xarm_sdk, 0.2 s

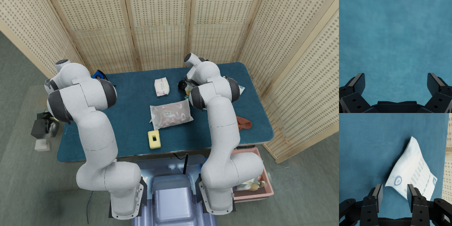R 720 -370 52, -2 -70 -71, -1 -71 70, 35. L 484 524 126, -24 -4 -97, 14 -99 0, 85. Camera -171 0 1114, 51 -1 -86, -4 -100 -2
right.set_servo_cartesian([720.3, -370.3, 51.6, 135.6, 0.2, -1.4])
right.set_gripper_position(347)
left.set_servo_cartesian([484.1, 523.6, 126.1, 179.8, 14.3, 8.2])
left.set_gripper_position(849)

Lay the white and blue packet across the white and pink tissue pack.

right.set_servo_cartesian([720.6, -380.3, 39.7, 135.1, 0.1, -0.5])
right.set_gripper_position(349)
left.set_servo_cartesian([484.3, 523.7, 126.2, 179.8, 14.4, 8.2])
left.set_gripper_position(850)
